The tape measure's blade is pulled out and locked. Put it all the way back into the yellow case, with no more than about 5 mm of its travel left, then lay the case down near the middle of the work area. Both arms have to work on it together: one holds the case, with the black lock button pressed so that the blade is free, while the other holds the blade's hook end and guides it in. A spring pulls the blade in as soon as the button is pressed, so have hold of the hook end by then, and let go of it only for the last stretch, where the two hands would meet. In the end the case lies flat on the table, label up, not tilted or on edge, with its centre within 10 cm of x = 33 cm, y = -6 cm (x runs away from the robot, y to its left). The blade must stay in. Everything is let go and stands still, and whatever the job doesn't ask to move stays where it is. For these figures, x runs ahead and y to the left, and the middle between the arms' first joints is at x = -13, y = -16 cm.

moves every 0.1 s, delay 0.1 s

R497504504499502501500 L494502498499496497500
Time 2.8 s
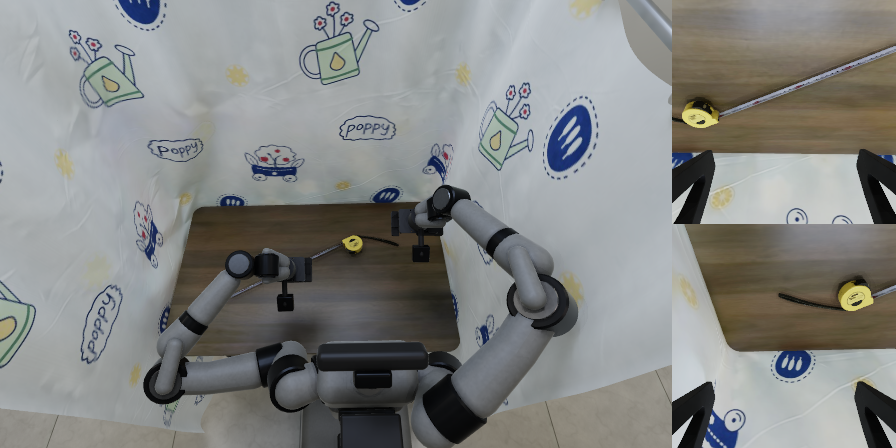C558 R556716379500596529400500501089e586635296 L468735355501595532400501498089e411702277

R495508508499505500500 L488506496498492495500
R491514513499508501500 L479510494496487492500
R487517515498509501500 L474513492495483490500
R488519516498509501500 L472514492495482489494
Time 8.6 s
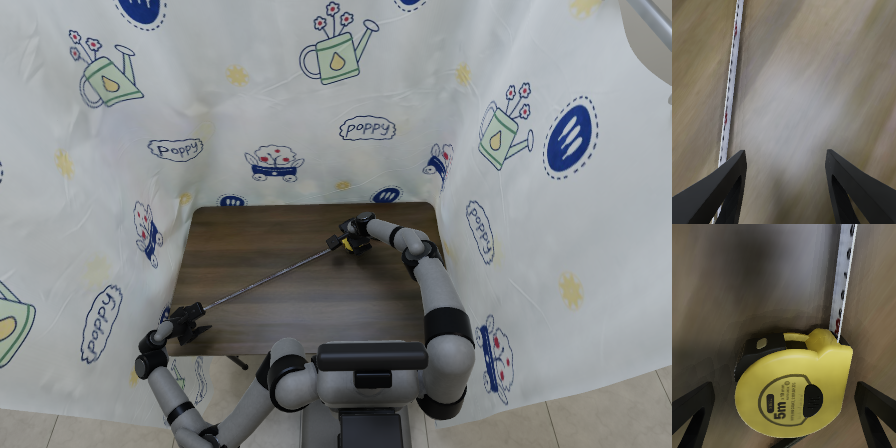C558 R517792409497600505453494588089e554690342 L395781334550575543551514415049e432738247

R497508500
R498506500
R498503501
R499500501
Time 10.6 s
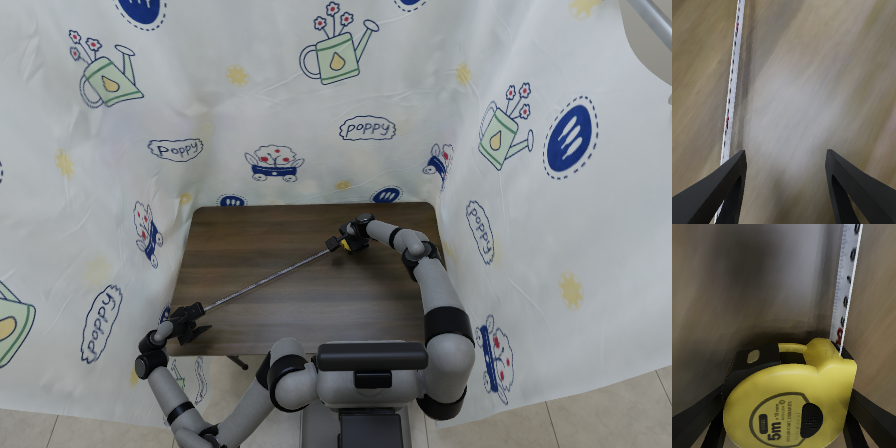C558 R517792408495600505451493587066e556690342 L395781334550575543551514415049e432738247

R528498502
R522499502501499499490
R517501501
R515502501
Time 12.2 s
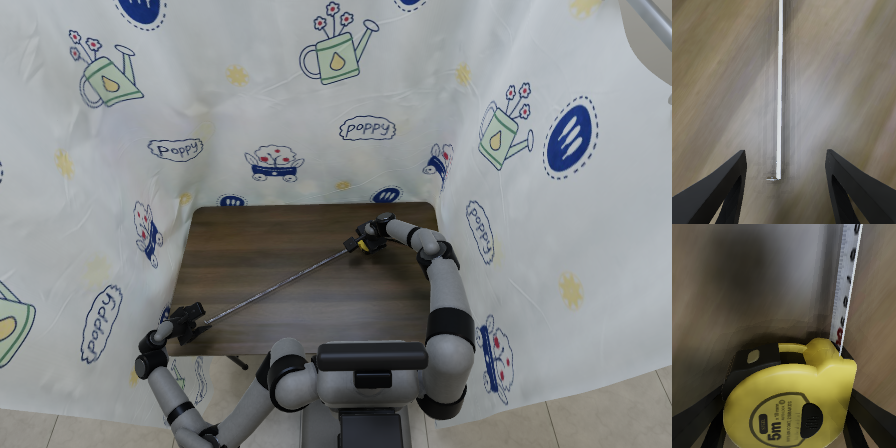C558 R531793408495600505450493586066e564689341 L395781334550575543551514415049e432738247

R504500501
R502500500
hold
hold
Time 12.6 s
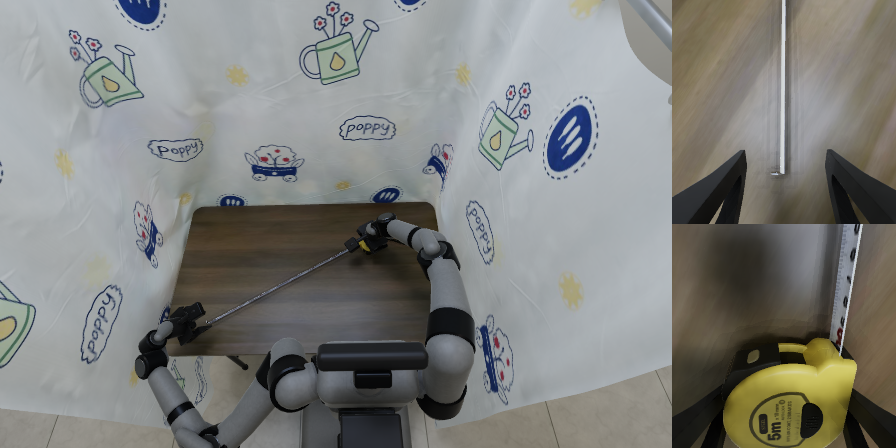C558 R532794408495600505450493586066e564689341 L395781334550575543551514415049e432738247

hold
hold
hold
R500499501500499499525 L502503502
R500500501500499499525 L503505505
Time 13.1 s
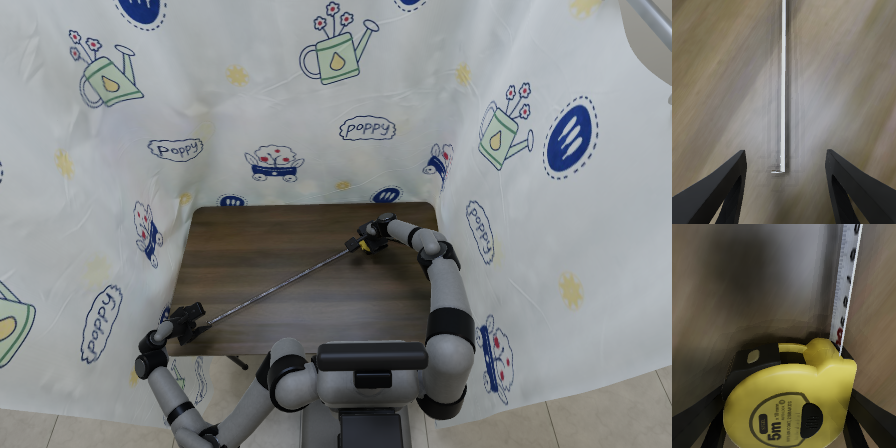C558 R532794409495600506449493586067e564689341 L395781334550575543551514415049e432738247

R499500500500499500522 L506510507499501500495
R500501499499500500505 L507512508500501500495
R499501498498504502500 L506513508500501500492
R499502498498509505500 L504513507500501501492
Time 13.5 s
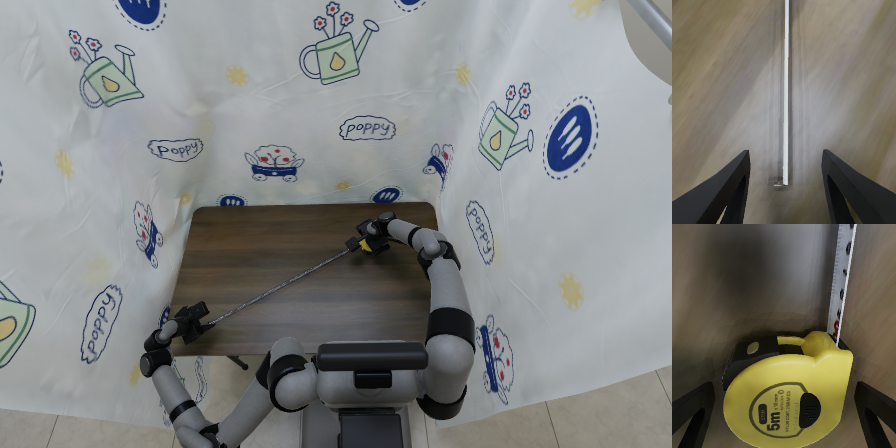C558 R533793409496600506450493586089e564689341 L397786337551575543552513416042e432738248

R498501499498513507500 L503512506500501501492
R500503498497513506500 L501511504500501501492
R500503499497511505500 L501509502500501501494
R499502498498510505500 L500507502500501501494
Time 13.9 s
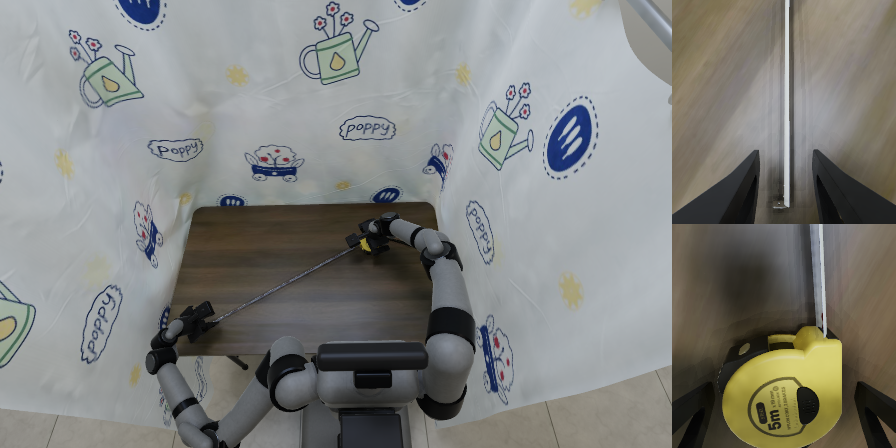C558 R532793409489599504464492593089e566689341 L398790338551575542551513415030e432739249

R499502498498510505500 L499507502
R500502499498510505500 L499507501e502505504
R499501500498509505500 L500505501e503505504
R498502499498511506500 L501503502
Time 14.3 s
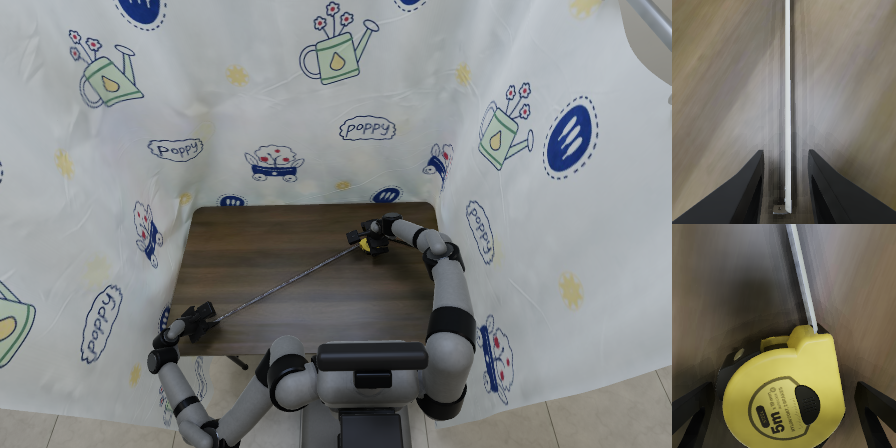C558 R532793409484599503476493597089e568690341 L398792339550575543551514415027e432739250

R498502499497515508500 L501506499
R499503498497517509500 L500504499500501500495
R501503499497517508500 L500502500500500500495
R500503498496517508500 L501501500500500500492
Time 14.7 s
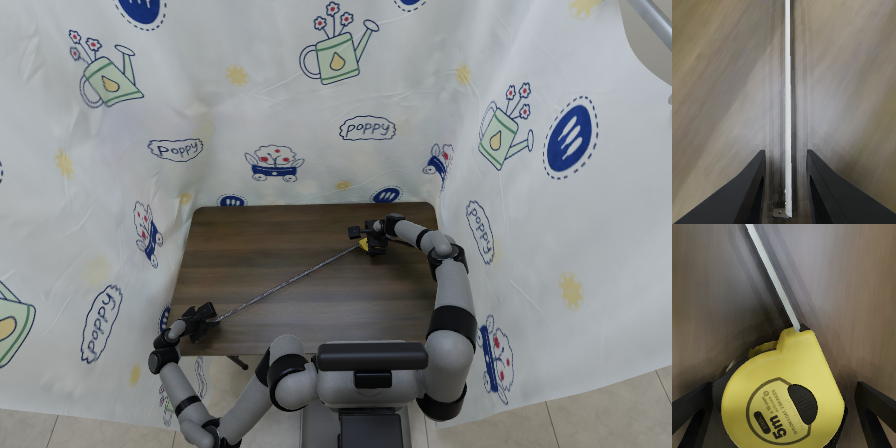C558 R532794409475597504498495600089e571691341 L398793339550575543551514415023e432740251

R499502499497517509500 L501501500500501500492
R499502499498513507500 L500501500500501501492
R501503498497510505500 L500501500500501501493
R500502499498506503500 L500500500500500500494
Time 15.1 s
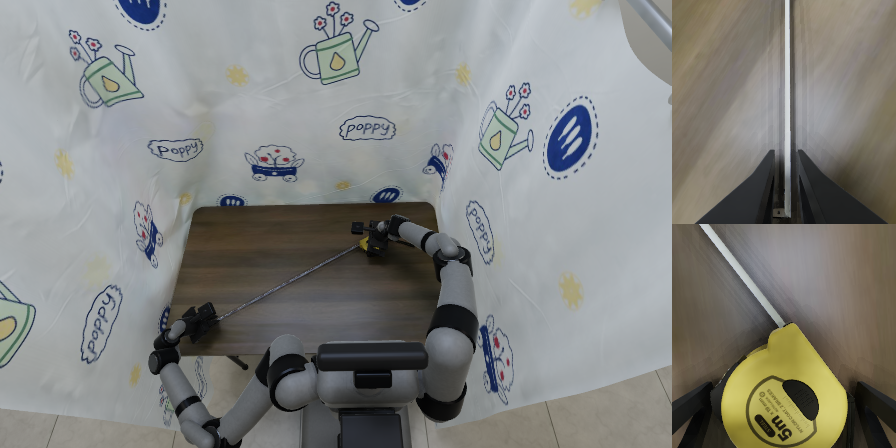C558 R532794409467594506516499599089e573692340 L398794339550575542551514415011e432740251

R499501500499503502500 L501500501500500500495
L500500501500500500495
hold
hold
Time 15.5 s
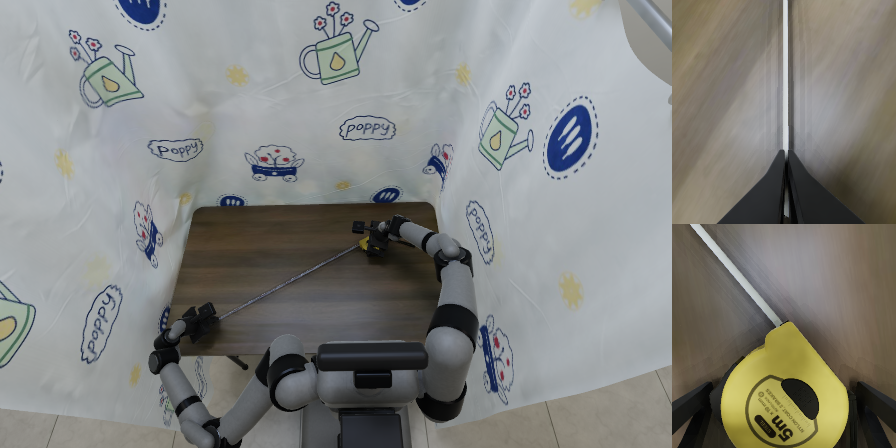C558 R532794409467594506518500598089e574693340 L398794339550575542551514415002e432740251

hold
hold
L500500500500500500506
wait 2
R500500500500500500460
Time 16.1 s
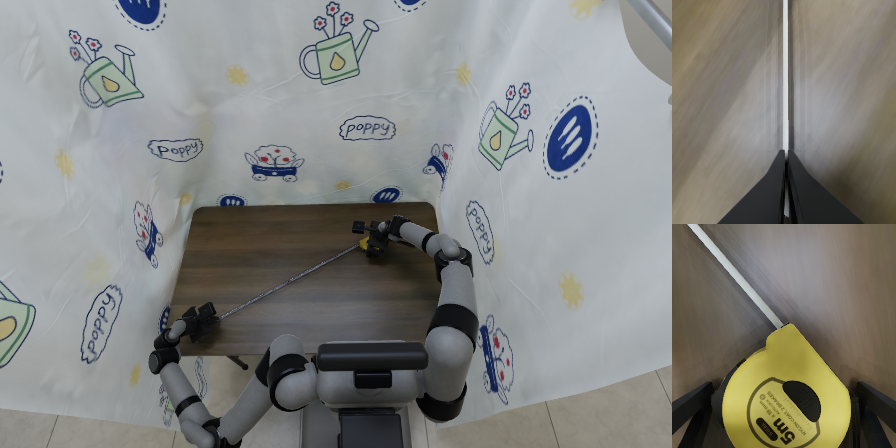C558 R532794409466594506519500598089e574693340 L398794339550575542551514415002e432740251

R500500499500500500460
R500500500500500500460
R500500500500500500460
R500500500500500500460
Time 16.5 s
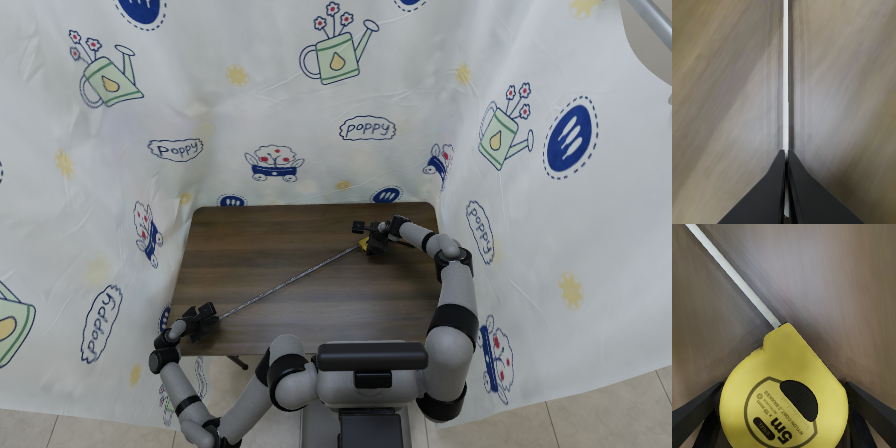C558 R531794409466594506519500598074e574693340 L398794339550575543551514415002e432740251

R500500500500500499460
hold
hold
hold
hold
